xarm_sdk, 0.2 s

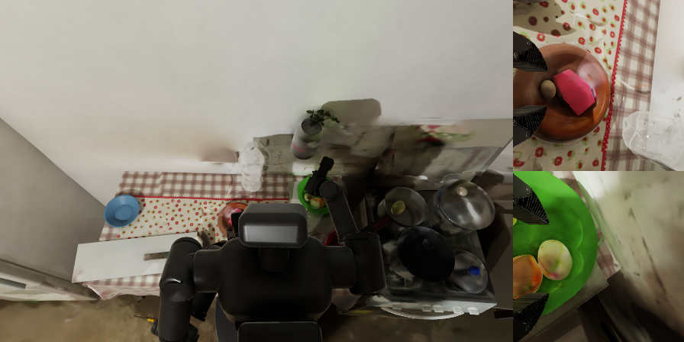R 471 -290 71, 29 -37 -88, -55 -82 16, 84. L 277 121 89, 58 12 -80, 15 -99 -4, 43. Camera -155 39 1399, 49 -1 -87, -2 -100 -1
right.set_servo_cartesian([471.2, -289.9, 71.0, 169.7, -26.1, -29.4])
right.set_gripper_position(683)
left.set_servo_cartesian([277.0, 121.3, 89.0, -177.2, -36.4, 6.9])
left.set_gripper_position(351)

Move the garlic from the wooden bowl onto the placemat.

right.set_servo_cartesian([475.9, -299.0, 51.7, 169.3, -26.2, -29.0])
right.set_gripper_position(685)
left.set_servo_cartesian([284.1, 116.5, 69.6, -175.6, -37.7, 11.0])
left.set_gripper_position(339)
